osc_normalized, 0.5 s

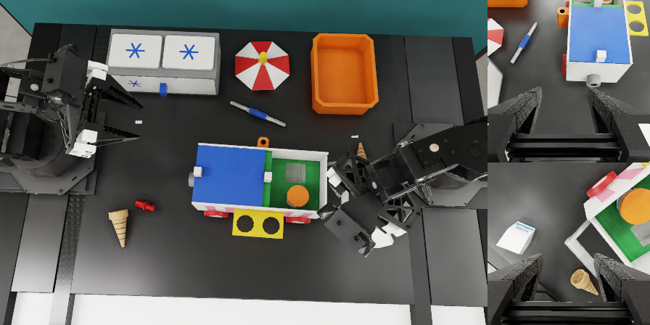R -128 -195 170, -13 6 -99, 68 74 -4, 56. L -1 206 232, -1 -82 -58, -100 1 0, 49. Camera -219 13 791, 26 0 -97, 3 -100 1

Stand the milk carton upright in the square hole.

[-0.178, -0.340, -0.054, -0.057, -0.066, -0.290, -0.91, 0.000, 0.000, 0.000, 0.000, 0.000, 0.000, -0.68]
